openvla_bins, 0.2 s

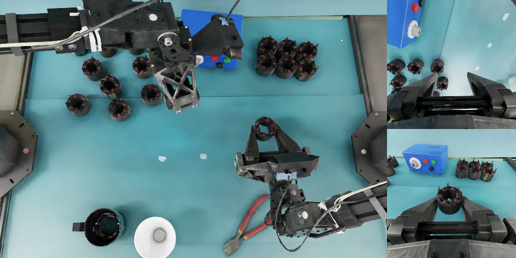R 156 2 640, -9 -85 51, 100 -8 4, 44. L -38 -83 588, 1 27 96, 34 90 -26, 63. Camera 677, 0 -28 -96

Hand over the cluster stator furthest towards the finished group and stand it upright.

150 128 129 127 132 144 79 113 121 133 128 128 128 255
